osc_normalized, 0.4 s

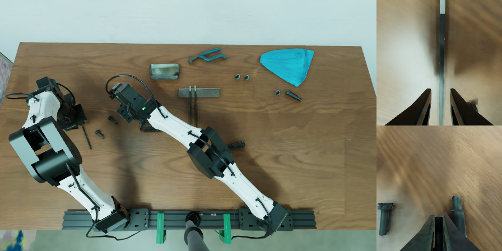R 429 272 35, 42 52 -74, 77 -64 -1, 8. L 347 445 37, 2 2 -100, 45 -89 -1, 22. Camera 33 34 909, 34 -2 -94, 0 -100 2

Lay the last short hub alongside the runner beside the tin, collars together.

[0.001, -0.001, -0.059, -0.012, 0.009, -0.014, 1.00, -0.001, 0.004, -0.084, -0.016, 0.030, 0.000, 0.51]
